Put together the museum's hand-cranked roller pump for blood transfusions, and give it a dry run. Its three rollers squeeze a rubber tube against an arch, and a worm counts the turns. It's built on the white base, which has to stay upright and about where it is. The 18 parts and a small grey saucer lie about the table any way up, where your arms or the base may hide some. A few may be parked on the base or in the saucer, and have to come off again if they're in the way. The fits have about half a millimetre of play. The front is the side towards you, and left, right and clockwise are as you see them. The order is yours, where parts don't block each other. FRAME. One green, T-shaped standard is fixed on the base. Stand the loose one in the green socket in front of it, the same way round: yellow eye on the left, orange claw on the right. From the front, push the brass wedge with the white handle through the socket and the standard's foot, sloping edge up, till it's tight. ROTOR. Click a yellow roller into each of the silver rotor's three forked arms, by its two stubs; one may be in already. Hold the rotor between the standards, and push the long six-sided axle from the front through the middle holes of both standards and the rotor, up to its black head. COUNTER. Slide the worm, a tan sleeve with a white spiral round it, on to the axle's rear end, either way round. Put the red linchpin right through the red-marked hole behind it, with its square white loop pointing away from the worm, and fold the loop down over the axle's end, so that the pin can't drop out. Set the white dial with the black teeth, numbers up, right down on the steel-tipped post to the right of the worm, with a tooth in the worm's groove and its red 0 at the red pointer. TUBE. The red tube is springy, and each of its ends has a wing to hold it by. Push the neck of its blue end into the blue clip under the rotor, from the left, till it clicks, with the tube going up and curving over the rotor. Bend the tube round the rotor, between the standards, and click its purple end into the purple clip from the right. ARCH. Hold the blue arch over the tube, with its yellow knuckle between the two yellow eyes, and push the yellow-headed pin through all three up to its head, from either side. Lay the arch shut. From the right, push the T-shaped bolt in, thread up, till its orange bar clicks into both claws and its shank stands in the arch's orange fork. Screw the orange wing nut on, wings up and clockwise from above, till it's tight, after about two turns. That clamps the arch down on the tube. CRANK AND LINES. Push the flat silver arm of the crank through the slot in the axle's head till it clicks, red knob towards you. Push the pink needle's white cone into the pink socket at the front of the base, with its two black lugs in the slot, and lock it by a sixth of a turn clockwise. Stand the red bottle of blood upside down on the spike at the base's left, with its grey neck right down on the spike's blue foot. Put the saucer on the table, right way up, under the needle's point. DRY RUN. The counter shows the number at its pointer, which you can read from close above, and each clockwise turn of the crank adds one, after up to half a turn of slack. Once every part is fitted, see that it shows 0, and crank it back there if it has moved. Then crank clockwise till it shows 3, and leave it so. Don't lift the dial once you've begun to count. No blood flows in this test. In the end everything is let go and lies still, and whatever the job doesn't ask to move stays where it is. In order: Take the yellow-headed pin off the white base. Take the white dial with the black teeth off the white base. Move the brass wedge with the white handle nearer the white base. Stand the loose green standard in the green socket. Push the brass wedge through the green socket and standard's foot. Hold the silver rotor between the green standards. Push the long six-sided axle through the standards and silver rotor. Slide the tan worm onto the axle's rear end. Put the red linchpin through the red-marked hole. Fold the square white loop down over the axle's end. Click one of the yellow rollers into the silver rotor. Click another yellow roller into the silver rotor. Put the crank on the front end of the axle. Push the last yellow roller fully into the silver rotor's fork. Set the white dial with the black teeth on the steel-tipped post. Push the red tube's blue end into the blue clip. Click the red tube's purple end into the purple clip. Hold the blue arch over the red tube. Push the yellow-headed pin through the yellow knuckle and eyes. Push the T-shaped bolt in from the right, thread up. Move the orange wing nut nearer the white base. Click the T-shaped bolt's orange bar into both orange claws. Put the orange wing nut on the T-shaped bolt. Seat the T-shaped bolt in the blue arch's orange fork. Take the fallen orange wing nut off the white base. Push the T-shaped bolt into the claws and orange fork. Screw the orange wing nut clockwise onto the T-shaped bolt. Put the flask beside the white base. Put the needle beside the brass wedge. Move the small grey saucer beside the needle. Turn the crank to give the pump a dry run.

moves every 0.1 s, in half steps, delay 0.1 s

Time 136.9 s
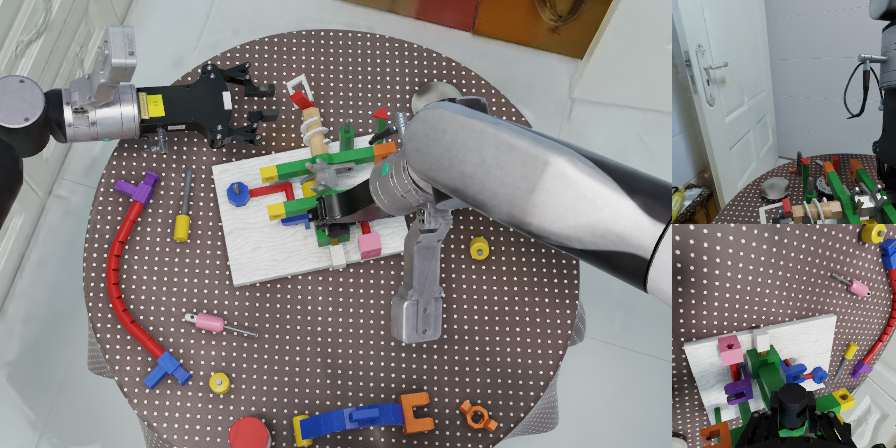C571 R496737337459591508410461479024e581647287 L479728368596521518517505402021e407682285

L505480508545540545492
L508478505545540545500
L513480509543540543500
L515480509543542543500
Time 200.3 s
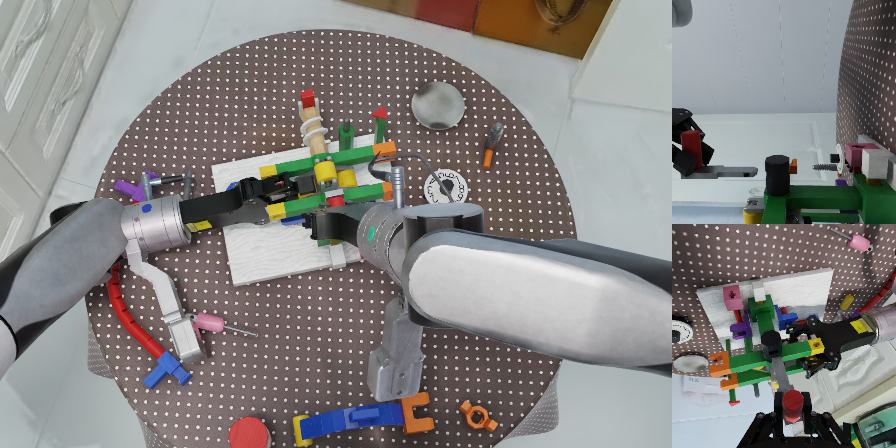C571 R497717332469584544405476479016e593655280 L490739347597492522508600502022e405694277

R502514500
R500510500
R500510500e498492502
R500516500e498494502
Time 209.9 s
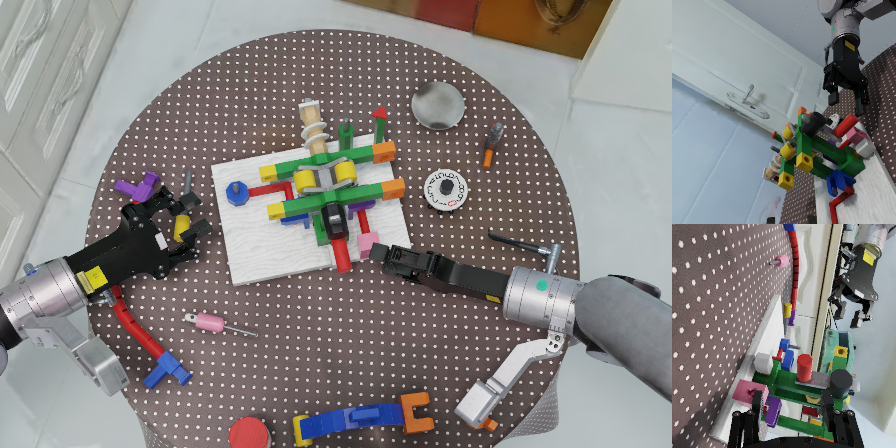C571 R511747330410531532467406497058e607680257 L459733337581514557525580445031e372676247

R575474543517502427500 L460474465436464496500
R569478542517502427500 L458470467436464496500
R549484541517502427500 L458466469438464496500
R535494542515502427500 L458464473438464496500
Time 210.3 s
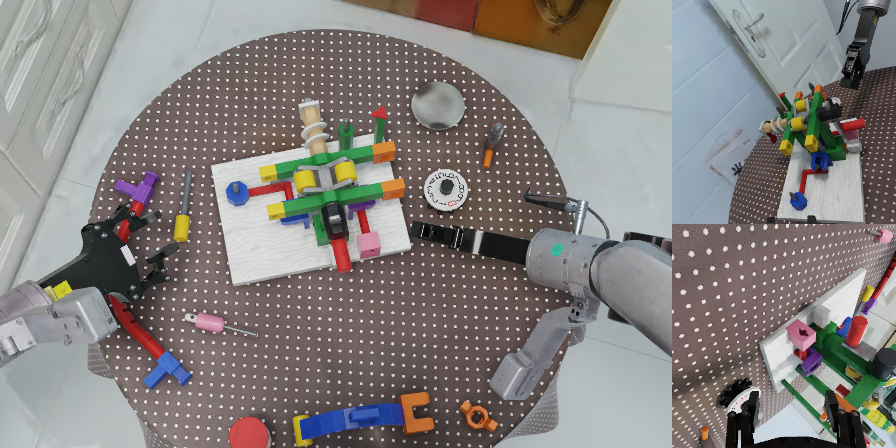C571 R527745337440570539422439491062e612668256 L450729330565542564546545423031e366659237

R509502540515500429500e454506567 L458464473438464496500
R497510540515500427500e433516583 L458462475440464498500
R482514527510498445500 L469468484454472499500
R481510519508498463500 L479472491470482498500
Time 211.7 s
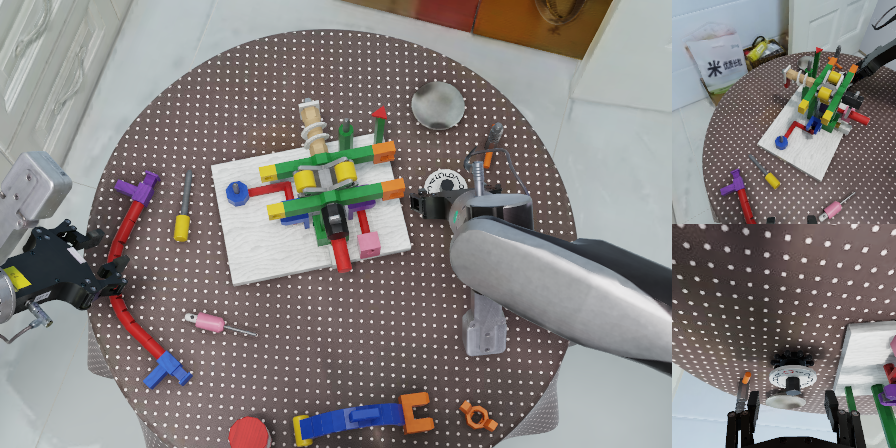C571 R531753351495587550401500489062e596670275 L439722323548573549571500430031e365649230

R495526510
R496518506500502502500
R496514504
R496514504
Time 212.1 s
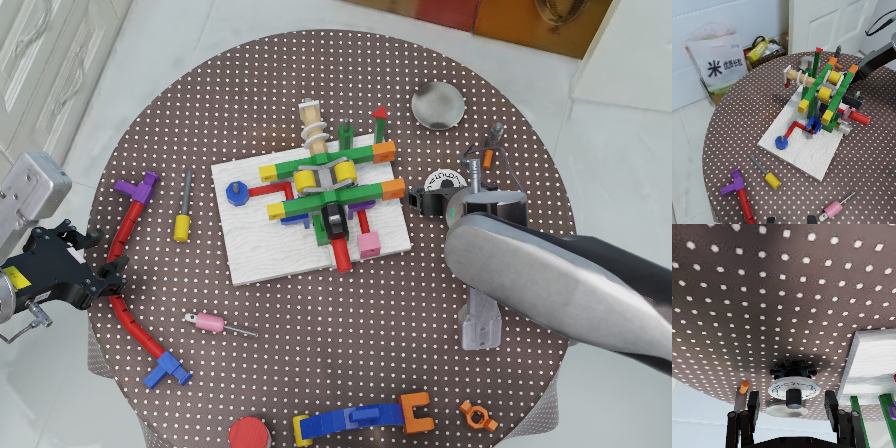C571 R531757353495587550401500490062e594672276 L439722323548573549571500430031e365649230

R496516506
R496516506
R496516506
R496510502
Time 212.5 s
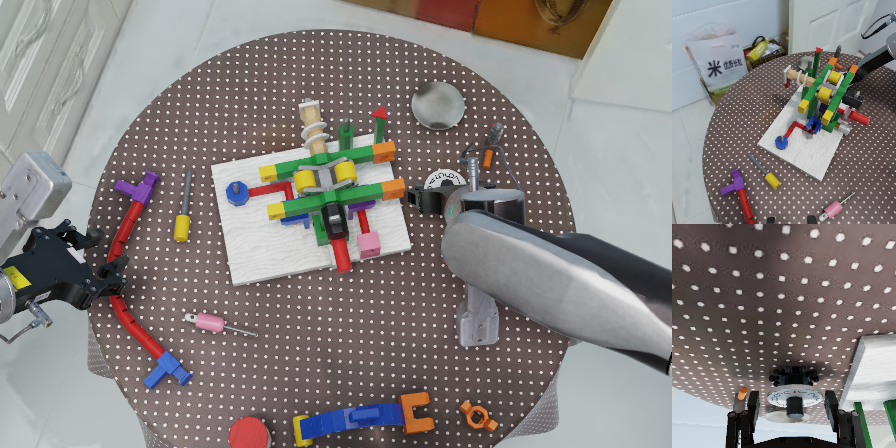C571 R531759355495587550401500490062e592673277 L439722323548573549571500430031e365649230

R496506498500500500460
R496504498500500500460
R498504498500498500460
R498502498500498500460
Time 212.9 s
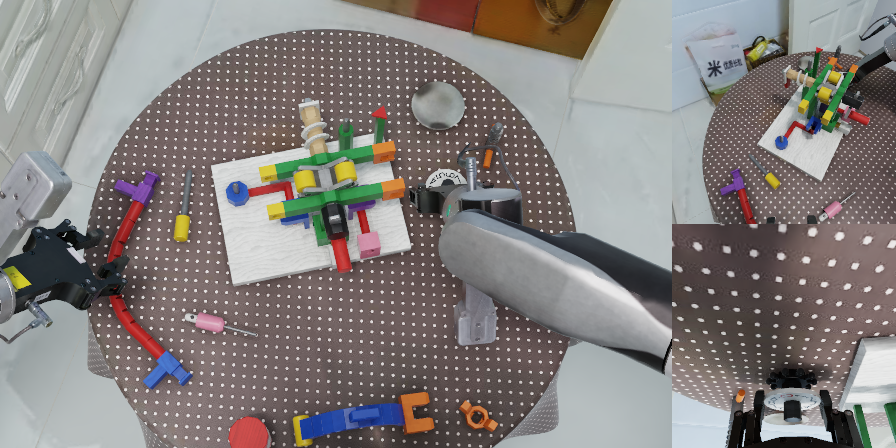C571 R530760355495586550401500490052e592673277 L439722323548573549571500430031e365649230

R500504498500500500460
R500504498
R500504498
R500502498
R500504496
R500502498
R500502498
R500502498
R500502498
R500502498
R500502498
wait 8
R500478498
R500454498
R500410496502482500490
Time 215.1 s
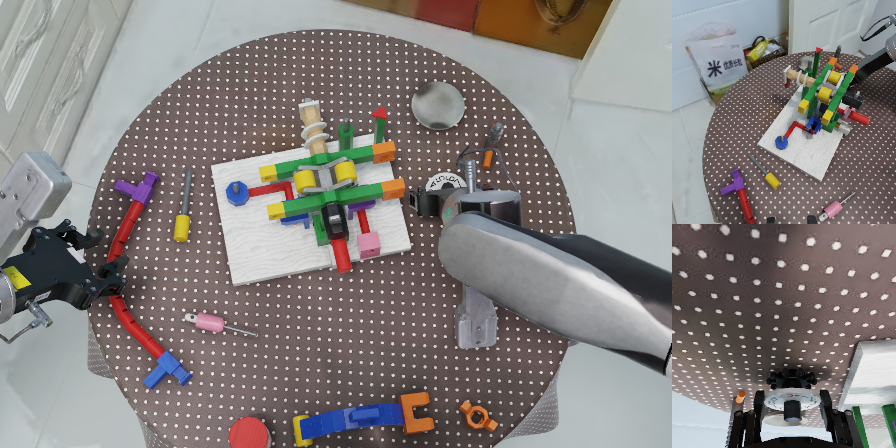C571 R530759354495587549401500489052e593672277 L439722323548573549571500430031e365649230

R499380490504466502490
R499368492504456502490
R495368492504450502490
R477374512506448502490
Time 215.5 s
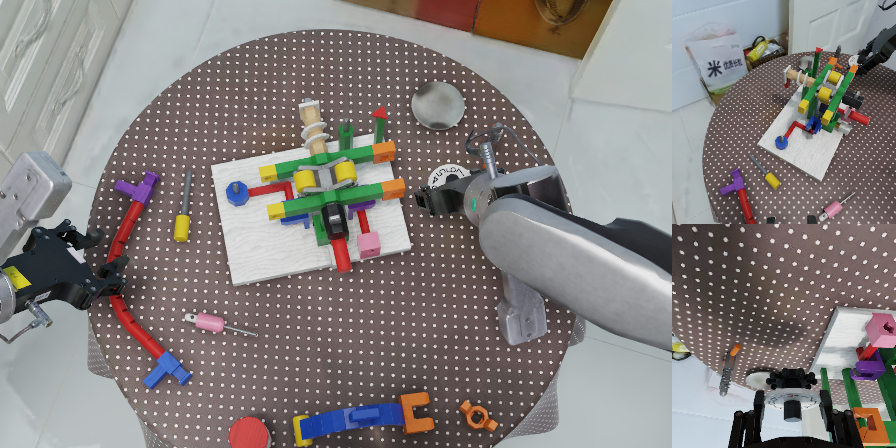C571 R529739349482588544407500463052e600662273 L439722323548573549571500430031e365649230

R460386529506448502490
R435400550504448502490
R420408563504448502490
R414426562504446502490
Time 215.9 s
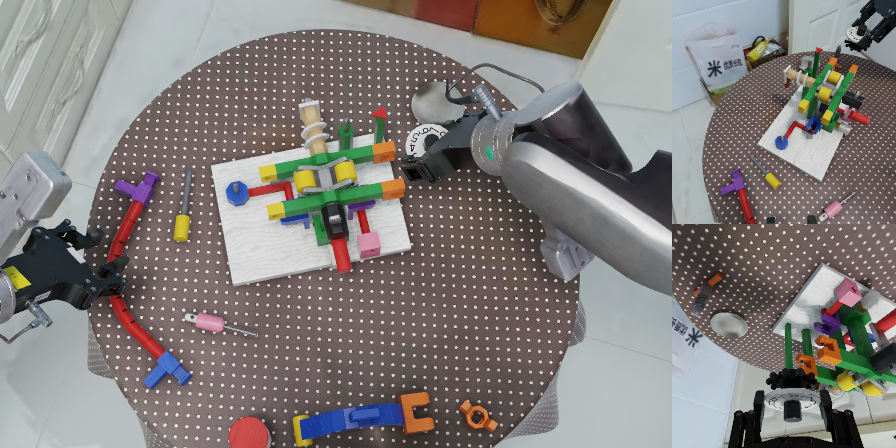C571 R519720354465587534429499430052e597652276 L439722323548573549571500430031e365649230

R418442558504444500490
R429492543504438500490e397458551
R438534530504432500490
R465556514502446496490
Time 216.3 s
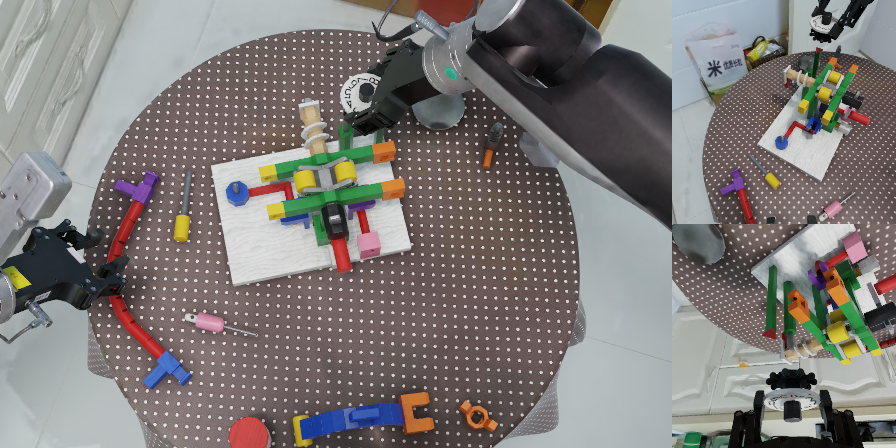C571 R504713362453586520460499408052e581644286 L439722323548573549571500430031e365649230

R472548506500462498490
R484524503500482500490
R494506502
R498494504
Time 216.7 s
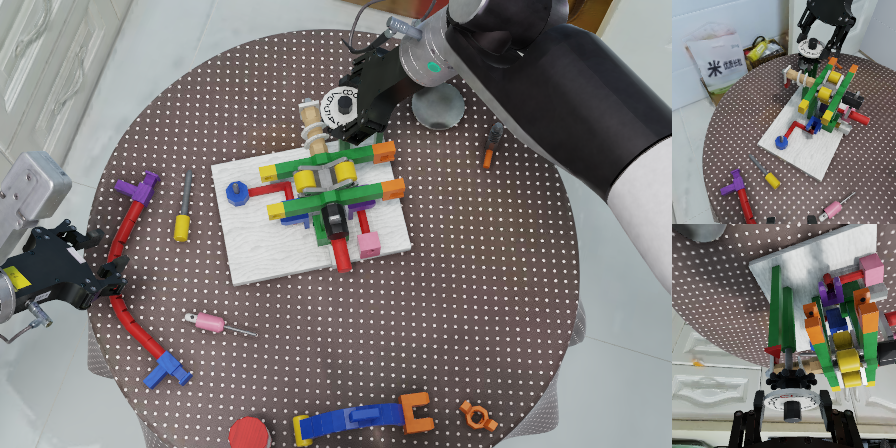C571 R499723364450587506488499401052e568648291 L439722323548573549571500430031e365649230

R498492502
R498492502
R498494502
R500492504
R500492504
R500492504
R500492504
R500492504
R498494502
R498496502
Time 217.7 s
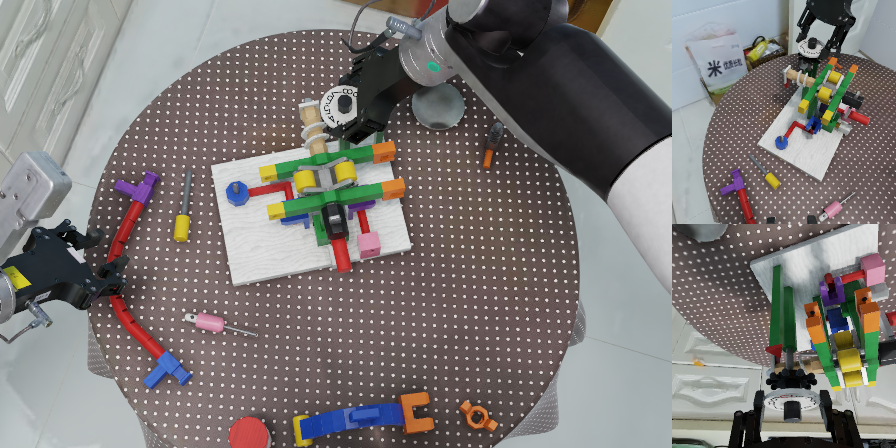C571 R499723364450587506488500401052e568648291 L439722323548573549571500430031e365649230

hold
hold
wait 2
R500500498500496500490
R502504500502494500490
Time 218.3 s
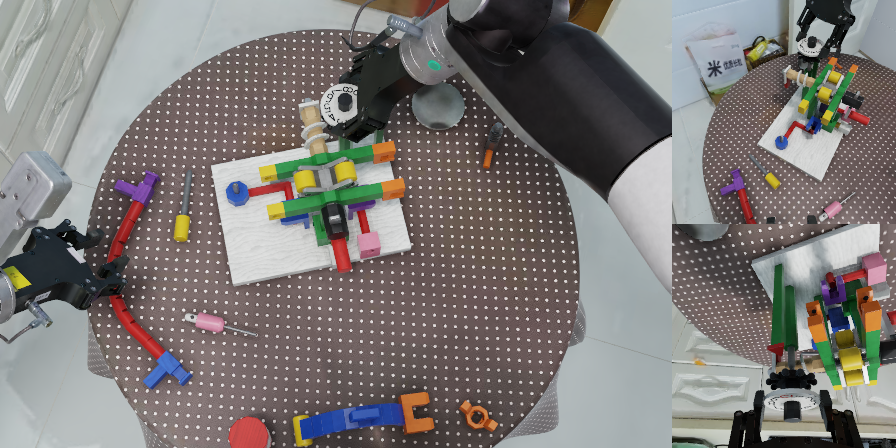C571 R499723364450586506488500401052e568648291 L439722323548573549571500430031e365649230

R504504500
R502506498
R502506500
R502510500
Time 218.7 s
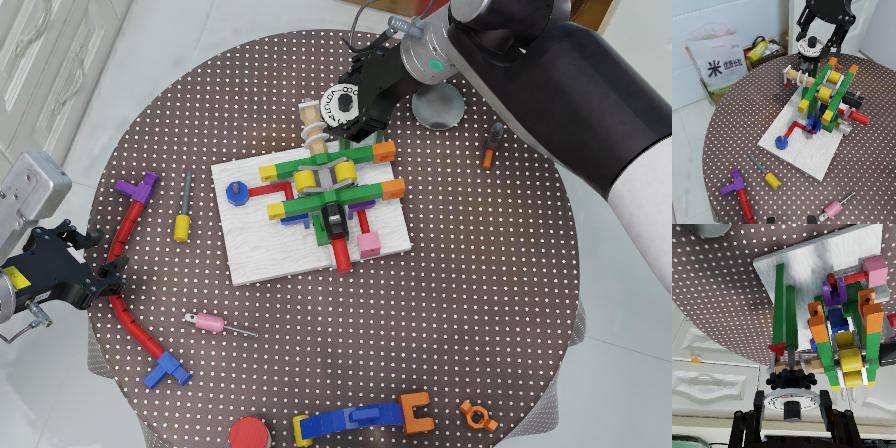C571 R499723364450586506490501400052e568648291 L439722323548573549571500430031e365649230

R502512500
R500512500
R500514500
R500518500
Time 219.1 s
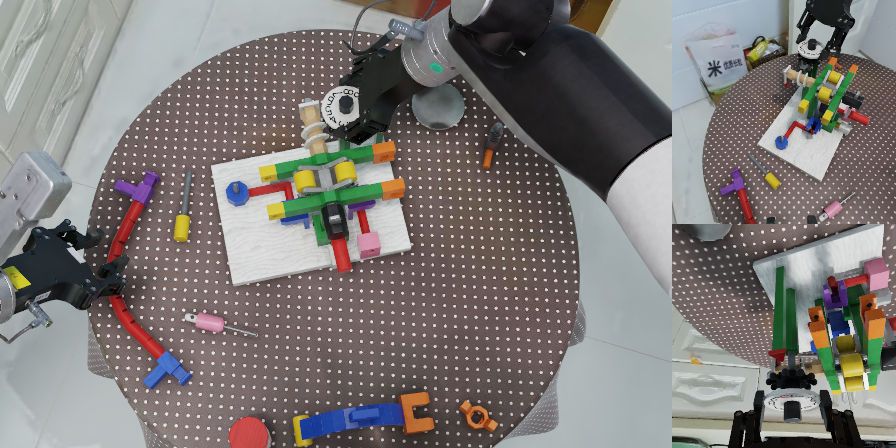C571 R499724364450586506490501400052e568649291 L439722323548573549571500430031e365649230

R502518500
R500516500
R500500500
R500500500
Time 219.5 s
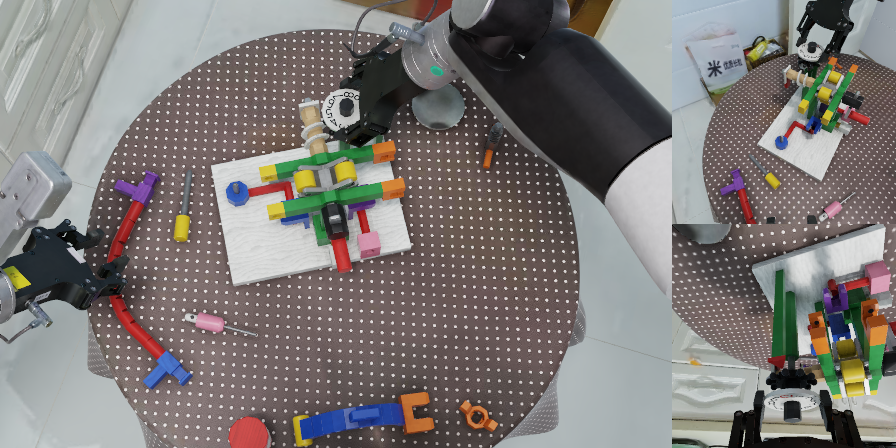C571 R500726364450586505490501400052e567650291 L439722323548573549571500430031e365649230

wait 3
R500502500
hold
R500508500
R500514500
R500516500
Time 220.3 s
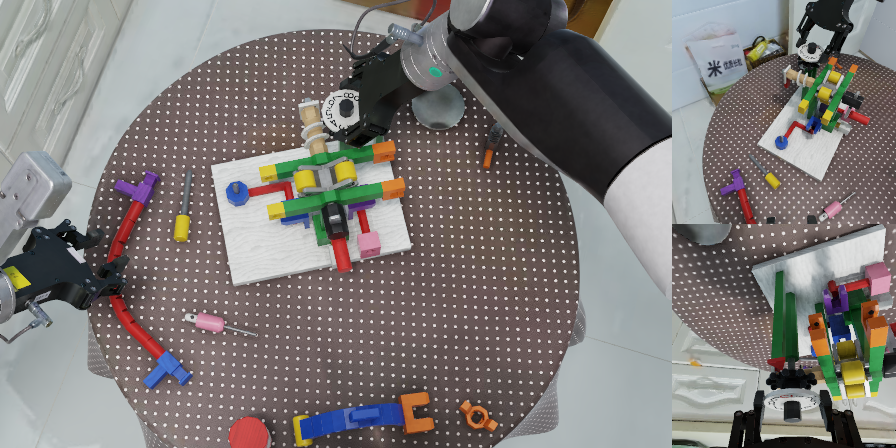C571 R500727364450586506490501400052e567650291 L439722323548573549571500430031e365649230

R500516500
R500518500
R500518500
R500516500
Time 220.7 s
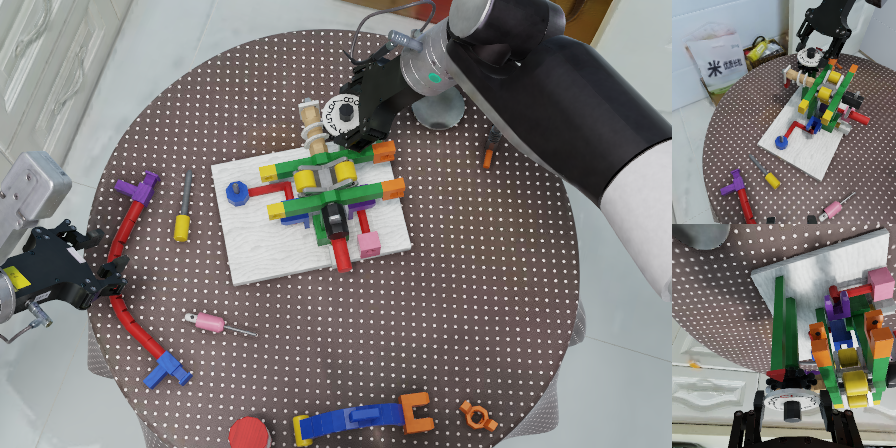C571 R500729364450586506490501400052e567651292 L439722323548573549571500430031e365649230

R500514500
R500510500
R500504500
hold
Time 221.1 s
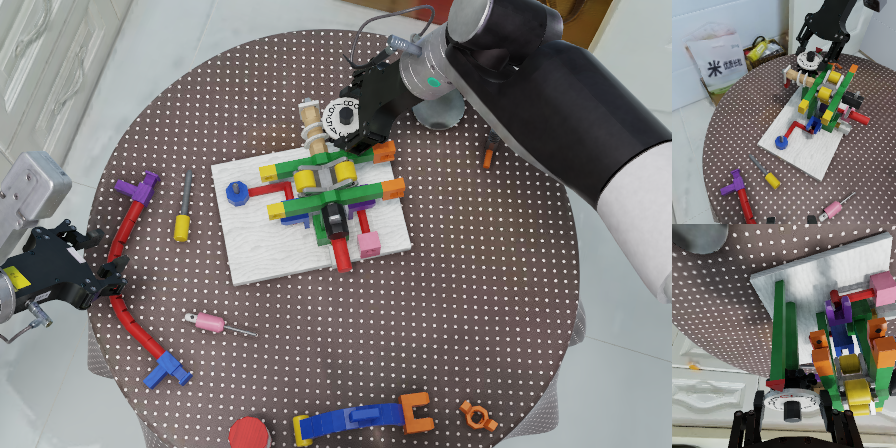C571 R500731364450586506490501400052e567652292 L439722323548573549571500430031e365649230

hold
R500502500498502500515
R500502500498502500515
R500502500500500500513
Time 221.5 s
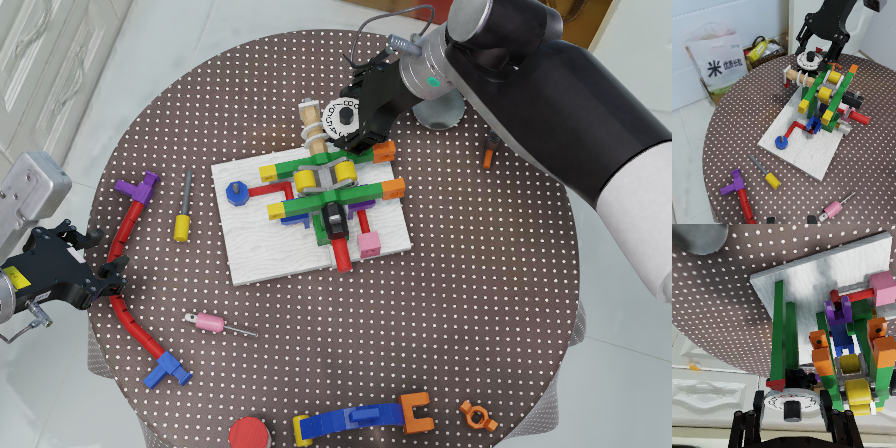C571 R500731364450586506490501401057e567652292 L439722323548573549571500430031e365649230

hold
hold
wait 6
L497524478506498494495
L495548456511498489495
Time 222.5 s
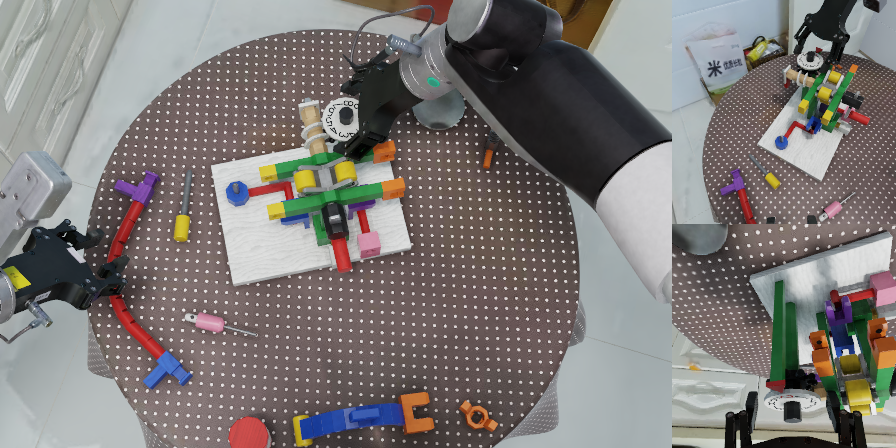C571 R500731364450586506490501401065e567653292 L439722323549572550571500430031e365648229

L489582425513498485500
L488592413517498481500
L485604401513498481500
L484604403513496481500
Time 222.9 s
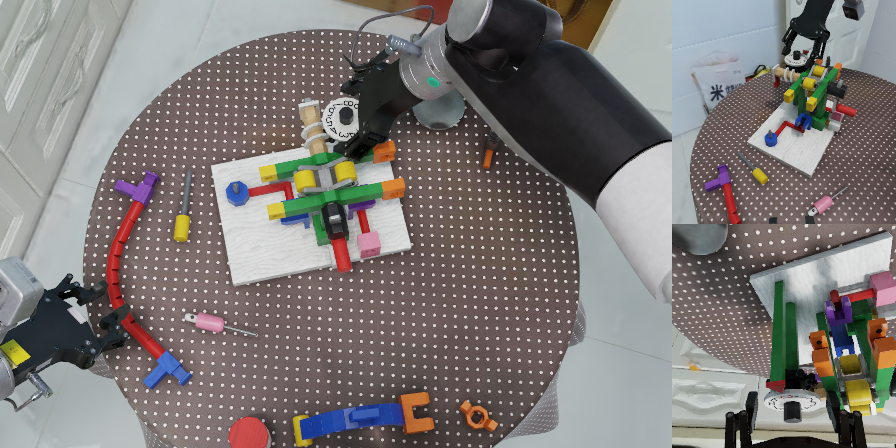C571 R500731364450586506490501401065e567653292 L438735311556557560572502431027e365645227

L488604405515496479500
L492604402515498479500
L495584422509500485500
L498562442505500490500
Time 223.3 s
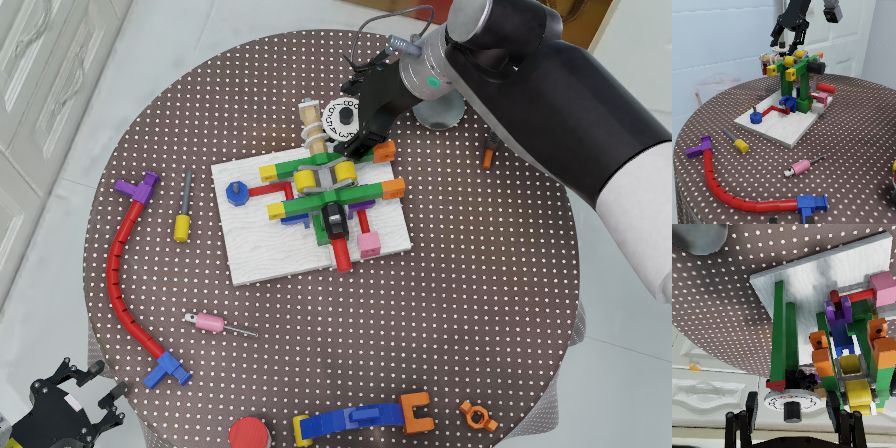C571 R500731364450586506490501401065e567653292 L435751296561540568574502432027e365654232

L498530472504500494500
L501516484
L502502496
L502502496
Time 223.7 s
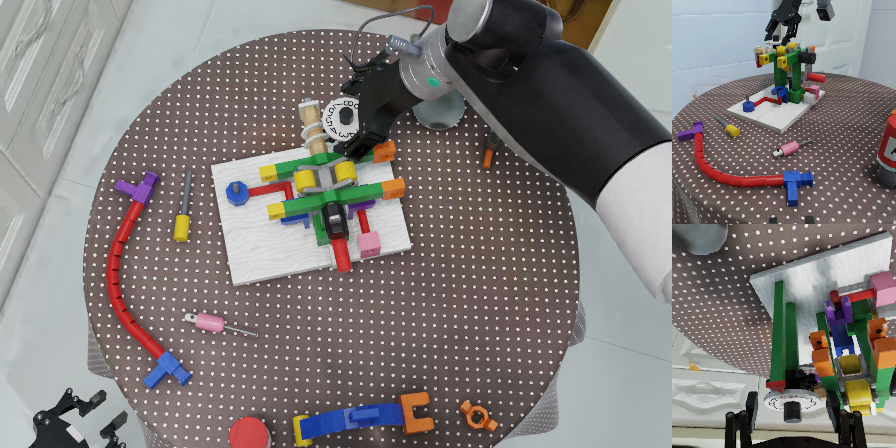C571 R500731364450586506490501401065e567653292 L435758289563536569574500432027e366663234

L502502498
L502502498
L502502498
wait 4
L517508513
L530514524498500500500
L528508526
L522506525500502498500
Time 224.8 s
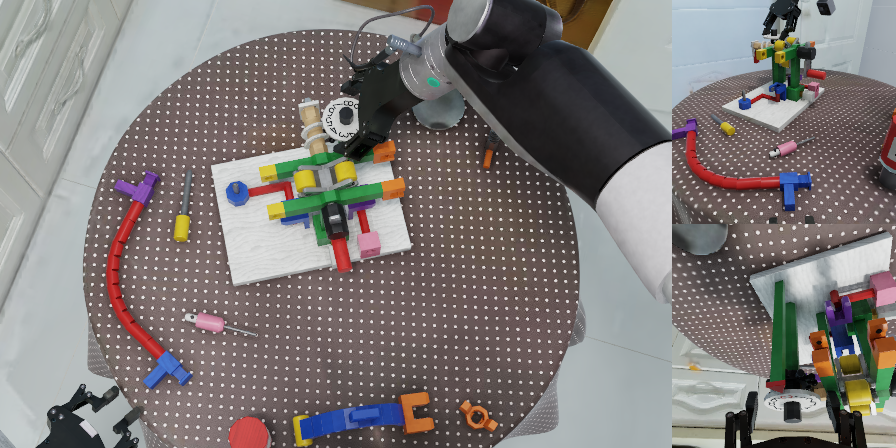C571 R500731364450586506490501401065e567653292 L438761291563537568574499432027e366665235

L520508523
L517506521
L511502515
L507502514
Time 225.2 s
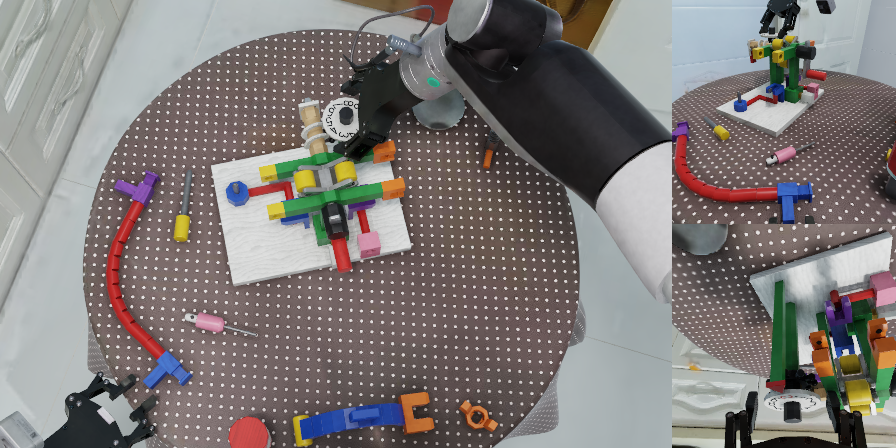C571 R500731364450586506490501401065e567653292 L442762295564537567573498432027e367668237

L509502513
L511502513
L509502515
L509504515
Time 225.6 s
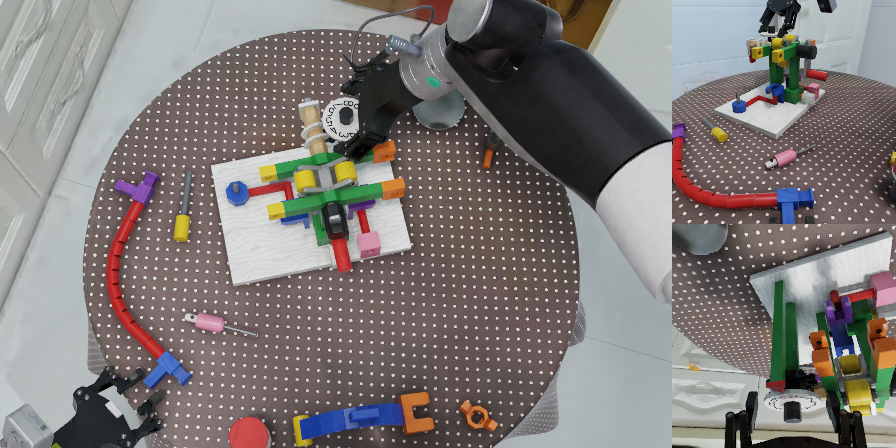C571 R500731364450586506490501401065e567653292 L444763296564537567573498432027e368670237

L507502510500500500474
L502498506500500500474
L500498504502500502484
L500498504502500502490
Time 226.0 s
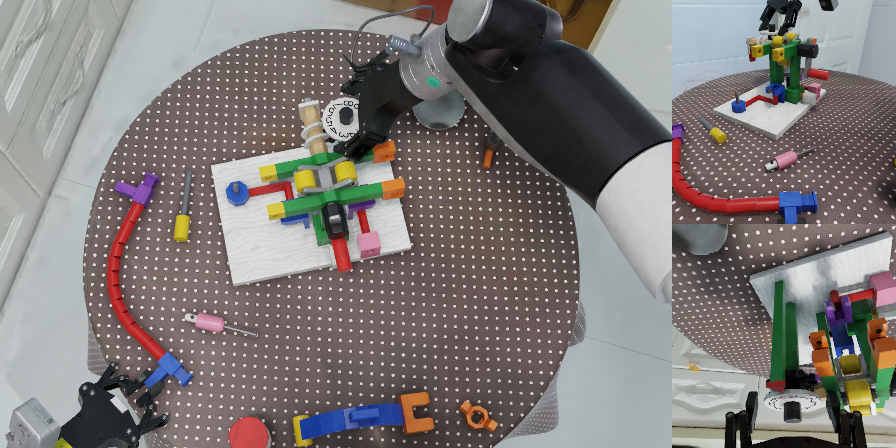C571 R500731364450586506490501401065e567653292 L445764298564537567573498432011e368671238

L500496504500500500490
L500496504500500500490
L500498504
L500498504
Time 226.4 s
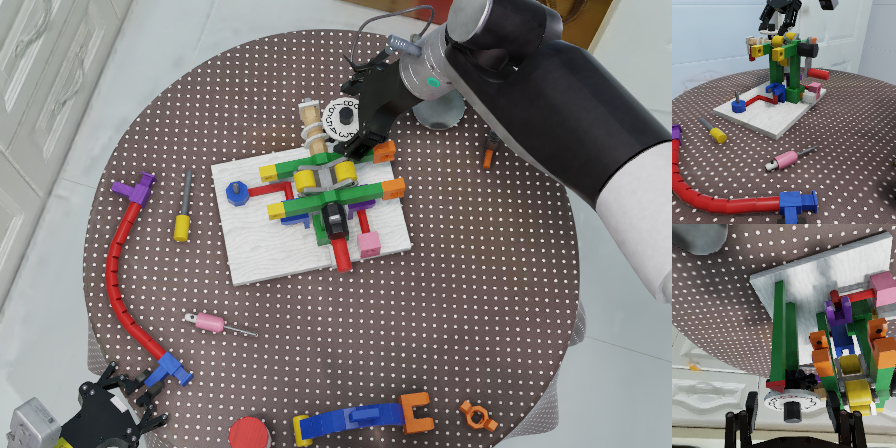C571 R500731364450586506490501401065e567652292 L445764298564537567573499432011e368670238

L500496504
L500496504
L500498504
L500498504
L500496504
L500496504
L500498504
L500498504
L500496504
L500496504
L500498504
L500498504
L500496504
L500496504
L500498504
L500498504
L500498504
L500496504
L498496504
L498498502
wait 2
L500498502
R512482499 L500472504
R522462497 L500448504
R536452498494508502500 L506438524519506509490
R542454497488516507500 L515442539535510520490
R546486495475536516460 L522448553544512525490
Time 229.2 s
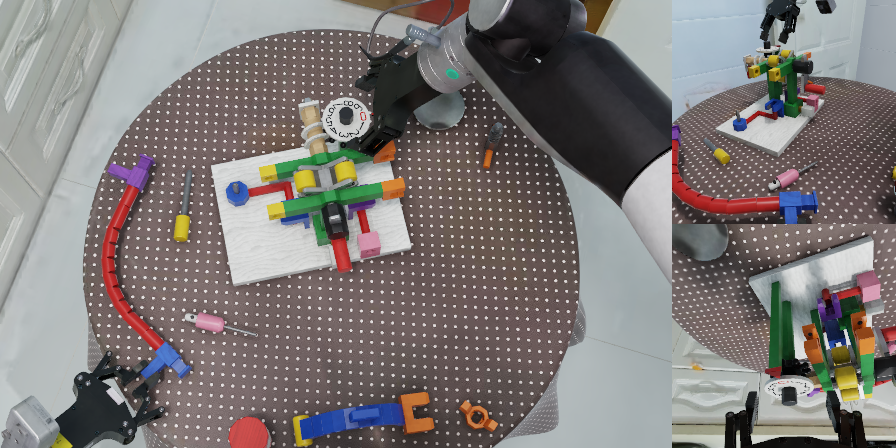C571 R504725363449586505486497401065e571650290 L446755300564535568570509430011e367666237

R548516493463552522460 L524454557548516527490
R551538489457556523460 L524460559550516527490
R551538489457558523465 L522466561550514527490
R549536491458558525477 L524472559550514527490
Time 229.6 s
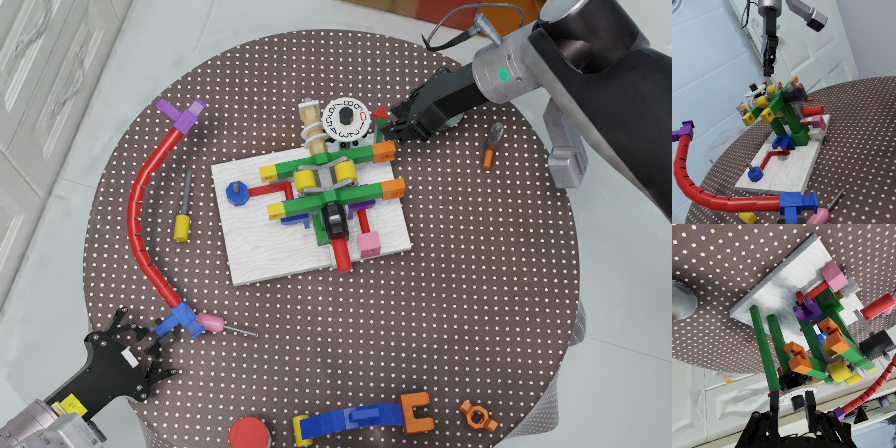C571 R512727361439580503460473413024e579654288 L450747309566525571559542431011e367667238

R549536489456556525492 L524476561550516527490
R547540489455558523500 L522480559550516527490
R547540489457558523500 L522482561550514529490
R525552478458556525500 L524488561550514529490
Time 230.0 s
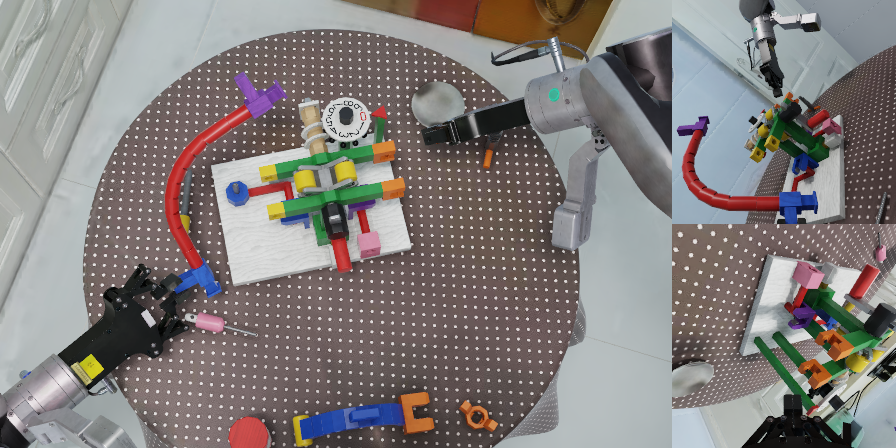C571 R522734360428568509436438455000e589664282 L455743322571512569536578449011e370674244

R504566472460554525500 L524488561550516527490
R469586458459550523500 L522496561550514527490e528544528
R451598453459550523500e514558465 L522500561550514527490e532544530
R441584462471532516500e493546484 L526510552542512523490
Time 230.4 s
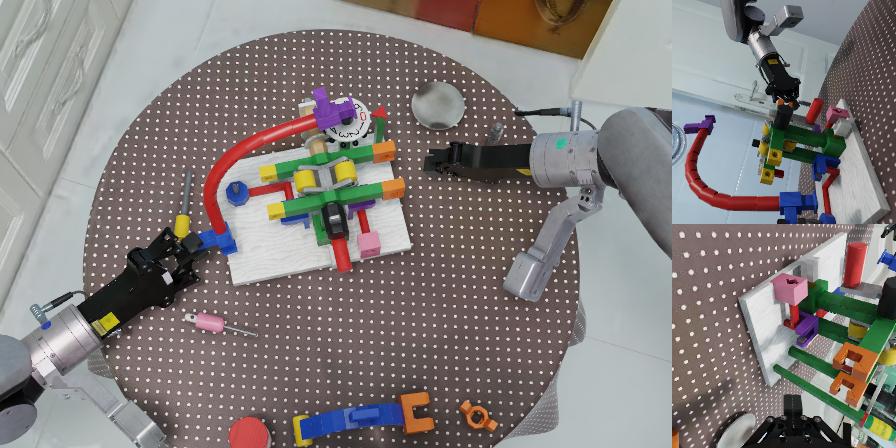C571 R521748356422559522440420501000e595676274 L460742333578504563513597479011e375681250

R452570477482518507500 L527514548535510520490
R460538499492508505500 L536520536523506511490
R472524502 L542530525510502503490
R486508505 L537528512
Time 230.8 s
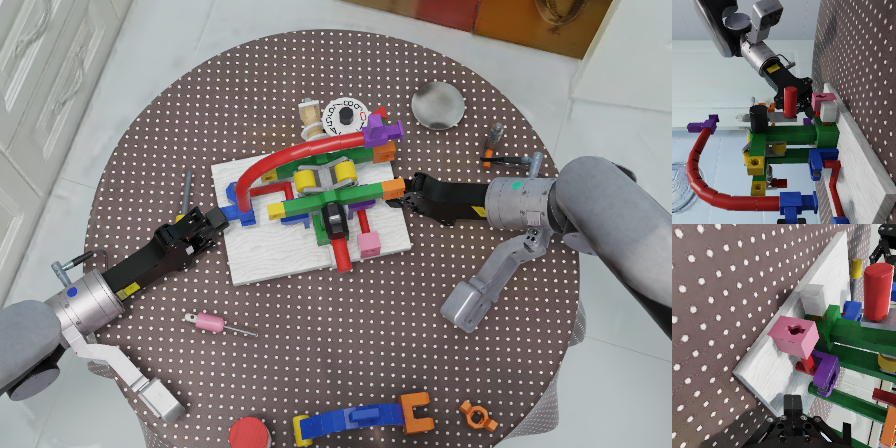C571 R512760352422558525445418518000e592683273 L466746341581500559500600499011e382689256

R492502501 L526520506
L512510501
L506504500
hold
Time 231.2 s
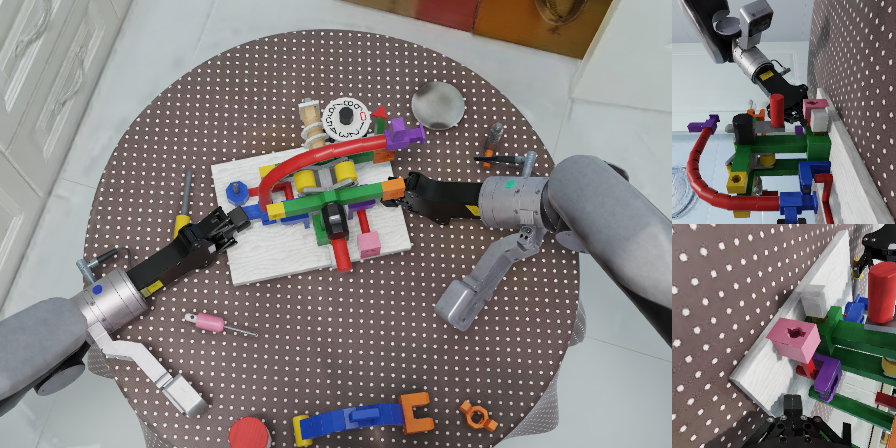C571 R511760352422558525445418518000e591683273 L470749343581500558501600500012e387692259

hold
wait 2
R500506500
R500512500
R500516498
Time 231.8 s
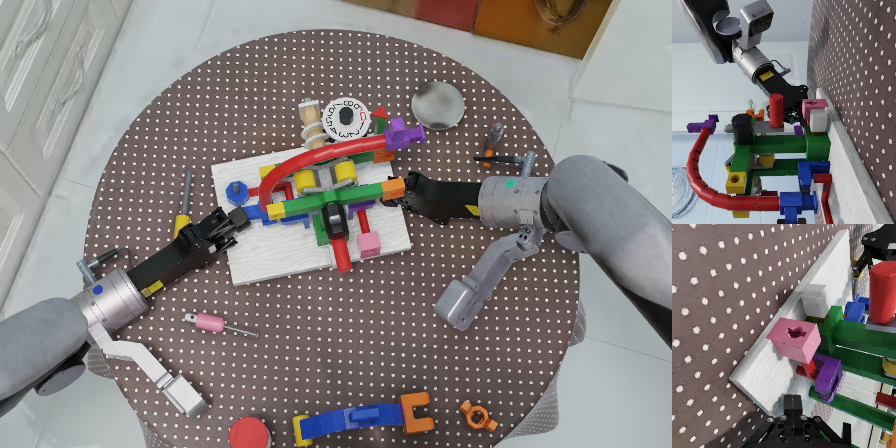C571 R511761353422558525445418518000e590684274 L470749343581500558501600500012e387693259

R500516498
R502514496
R504520494
R504526494
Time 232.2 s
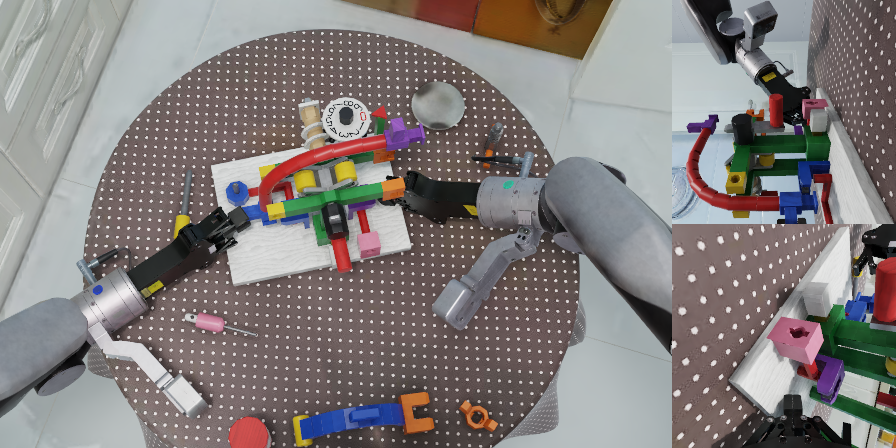C571 R510761353421556525446417517000e589684274 L470749343581500558501600500012e387693259

R503526492
R507526489
R507526487498500494500
R509526487498500494500
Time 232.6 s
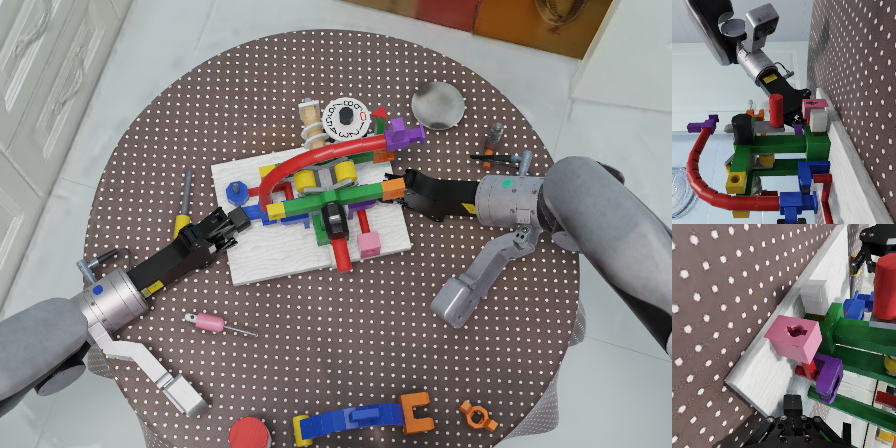C571 R510761354421555526448416517000e588685274 L470749343581500558501600500012e387693259

R509526487498498494500
R509526485496498494500
R509526487496500494500
R509526487496500494500
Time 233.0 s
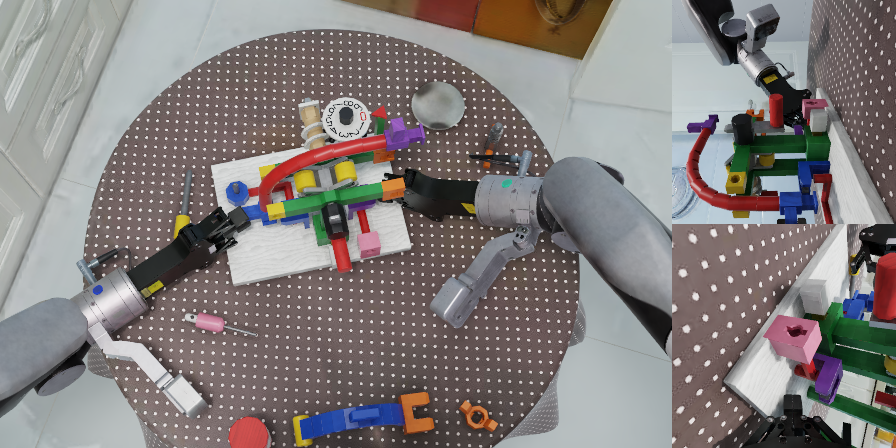C571 R510761354420555526448416516000e588685274 L470749343581500558501600500012e387693259

R509526485498498494500
R509526485497498492500 L504500500502502500490
R509526485495500492500 L508500499504504498490
R509526485496500494500 L508500501
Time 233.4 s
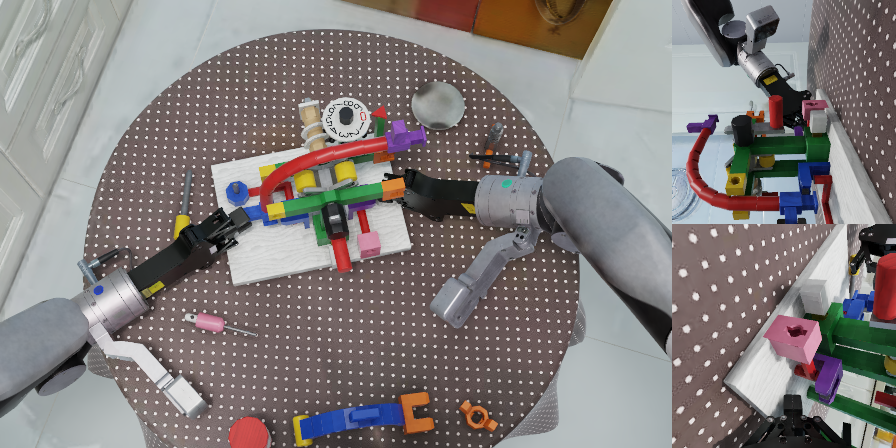C571 R510761354420555526448416516000e588685274 L471749342582499558501600501012e387693259

R509526485498498494500 L508500503
R509526485498498494500 L508500503
R509526485496498494500 L506500504
R509526485496498494500 L506500504
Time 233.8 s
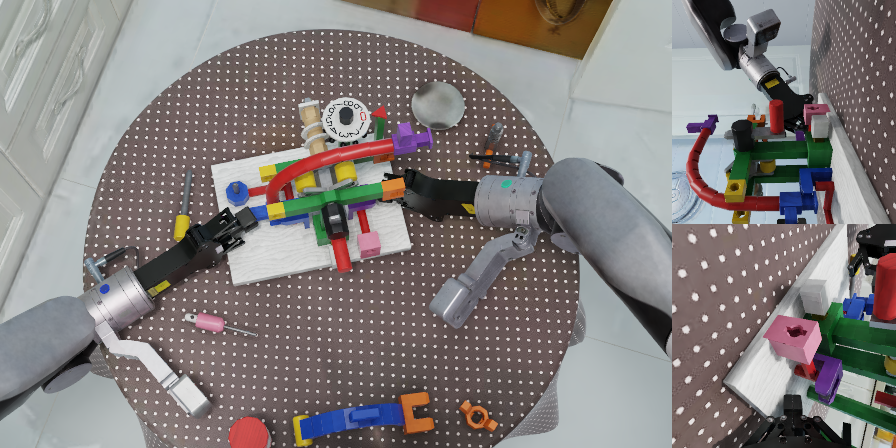C571 R510761354420554526448416516000e588685274 L472750342582498557502600501012e388694260

R509526487495500492500 L508500503
R509526487495500492500 L510500503
R511526485497498492500 L510498503
R511526485498498494500 L514498505
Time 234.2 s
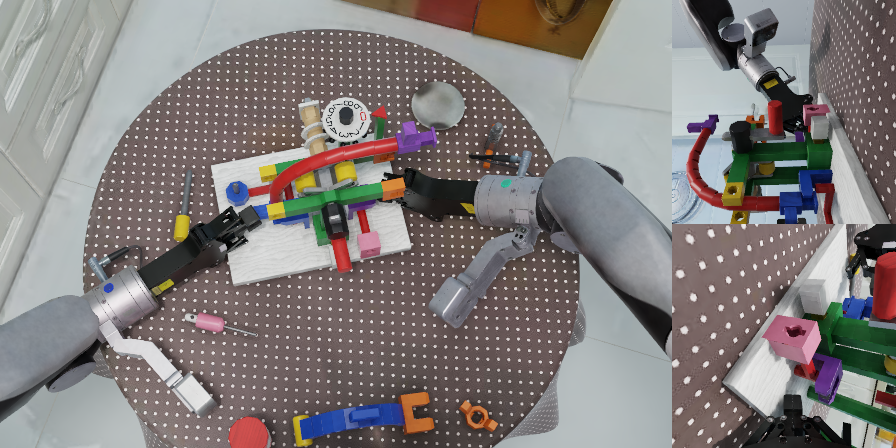C571 R509761354420555526448416517000e588685274 L473750343582498557501600502012e389694260

R509526485498498494500 L518498505
R511526485496498494500 L520498505
R511526485496498494500 L518498505
R511526485495500492500 L518500501
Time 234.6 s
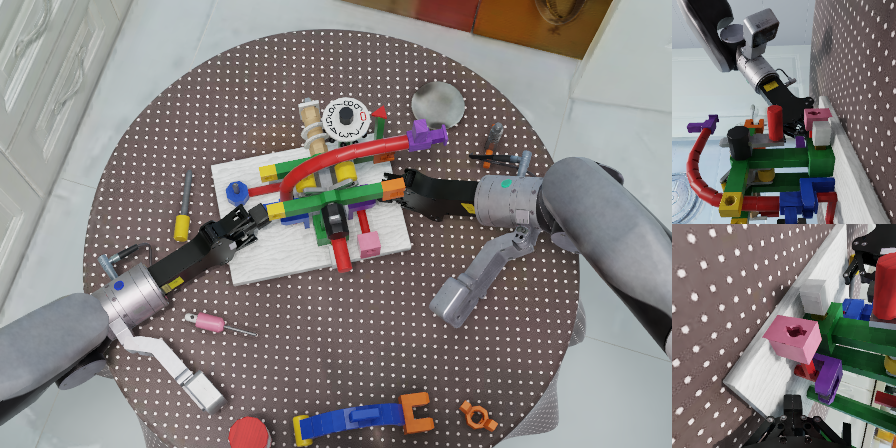C571 R509761354420554526448416516000e588685274 L476750344582498557501600502012e390695261

R511526485497500492500 L518500499
R511526485498498494500 L516498497
R511526485496498494500 L520498495
R509526485496498494500 L524500494
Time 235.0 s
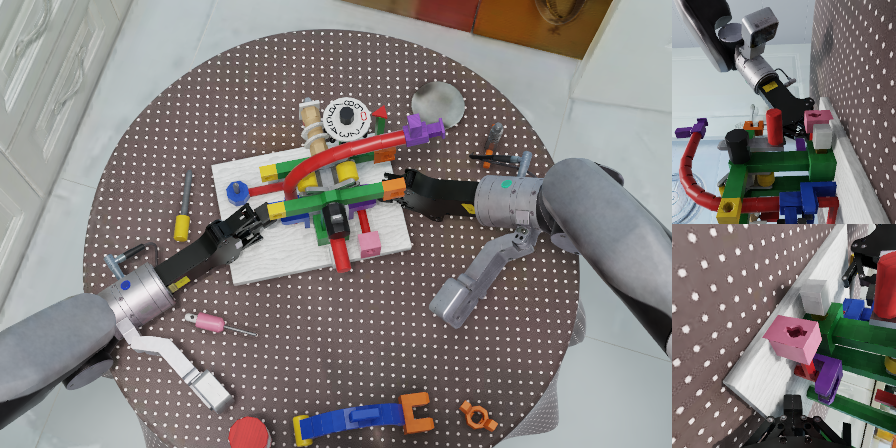C571 R510761354420554527448416516000e588685274 L478750344582498558501600502012e391695261

R509526485495498492500 L526500492
R509526485495498492500 L500500500500500500490
R507526484496498494500 L500500500
R507526484496498494500
